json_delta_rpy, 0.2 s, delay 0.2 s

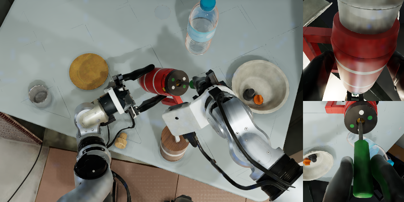R 344 -85 240, 56 25 -79, 58 56 59, 18. L 386 6 116, 58 -81 8, 63 51 58, 59. Camera 87 -28 937, 30 4 -95, 15 -99 0

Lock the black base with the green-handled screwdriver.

{"right": {"position": {"x": 0.1, "y": -0.1, "z": 0.5}, "rotation": {"roll": 2.5, "pitch": 5.6, "yaw": -7.7}, "grip": 0.06}, "left": {"position": {"x": 0.0, "y": 0.4, "z": -0.6}, "grip": 0.65}}
